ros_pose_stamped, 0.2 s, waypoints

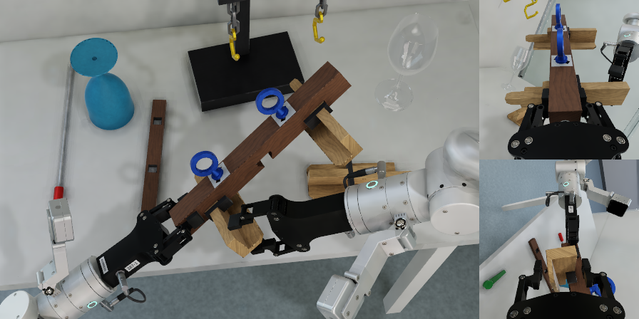R 389 22 249, 4 85 -52, 28 49 83, 50. L 436 105 210, 46 -83 30, -84 -30 45, 34. Camera 93 53 1040, 45 -2 -89, -5 -100 0
right_pose: {position: {x: 0.3885, y: 0.0219, z: 0.2486}, orientation: {x: -0.134, y: -0.861, z: -0.488, w: 0.053}}
right_gripper: {position: 0.0500}
left_pose: {position: {x: 0.4357, y: 0.1052, z: 0.2104}, orientation: {x: 0.566, y: -0.167, z: 0.574, w: 0.567}}
left_gripper: {position: 0.0339}

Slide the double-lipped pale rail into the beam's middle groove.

right_pose: {position: {x: 0.3911, y: -0.0009, z: 0.2588}, orientation: {x: -0.132, y: -0.860, z: -0.490, w: 0.054}}
right_gripper: {position: 0.0503}
left_pose: {position: {x: 0.4353, y: 0.1087, z: 0.2114}, orientation: {x: 0.566, y: -0.166, z: 0.575, w: 0.567}}
left_gripper: {position: 0.0000}
